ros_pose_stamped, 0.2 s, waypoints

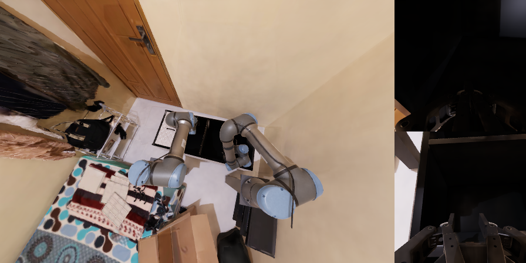R 299 -143 362, 2 50 -86, 99 -11 -4, 45. L 622 343 259, 26 44 -86, -97 10 -24, 1. Camera 71 -20 1598, 31 15 -94, 18 -98 -10
right_pose: {position: {x: 0.2989, y: -0.1430, z: 0.3623}, orientation: {x: -0.721, y: -0.642, z: -0.182, w: 0.187}}
right_gripper: {position: 0.0446}
left_pose: {position: {x: 0.6225, y: 0.3431, z: 0.2592}, orientation: {x: -0.667, y: 0.697, z: 0.073, w: 0.254}}
left_gripper: {position: 0.0006}

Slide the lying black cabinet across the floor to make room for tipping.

right_pose: {position: {x: 0.2988, y: -0.1429, z: 0.3625}, orientation: {x: -0.721, y: -0.642, z: -0.182, w: 0.187}}
right_gripper: {position: 0.0437}
left_pose: {position: {x: 0.6219, y: 0.3540, z: 0.2600}, orientation: {x: -0.668, y: 0.695, z: 0.075, w: 0.255}}
left_gripper: {position: 0.0002}
